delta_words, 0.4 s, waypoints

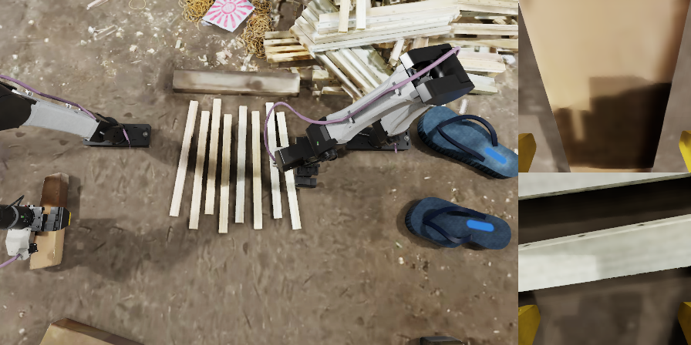R 141 860 218, -4 100 0, 3 1 100, 94. L -587 829 53, 1 100 2, -100 1 -1, 94. Camera 873, 1 97 22, 100 -1 0

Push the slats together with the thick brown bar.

R right 5 down 3 away 2 cw 1 tipright 2 L left 2 down 14 near 4 tipnear 1 tipleft 1
